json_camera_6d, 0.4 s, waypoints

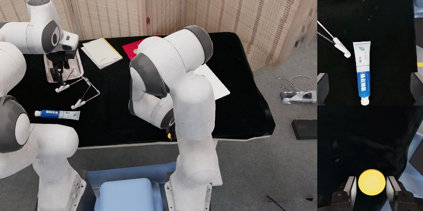R 54 127 1376, -1 61 79, 45 71 -54, 33. L -369 -118 1212, 0 63 78, -5 78 -62, 85. Camera 1190, 0 -61 -79
{"right": {"position": [0.054, 0.127, 1.376], "rotation": [0.893, -0.354, 0.278, 0.450, 0.712, -0.540], "gripper": 0.033}, "left": {"position": [-0.369, -0.118, 1.212], "rotation": [0.999, 0.032, -0.032, -0.045, 0.780, -0.625], "gripper": 0.085}}

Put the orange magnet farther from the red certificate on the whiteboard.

{"right": {"position": [0.067, 0.091, 1.359], "rotation": [0.891, -0.353, 0.285, 0.454, 0.708, -0.542], "gripper": 0.000}, "left": {"position": [-0.369, -0.118, 1.212], "rotation": [0.999, 0.033, -0.032, -0.045, 0.780, -0.625], "gripper": 0.085}}
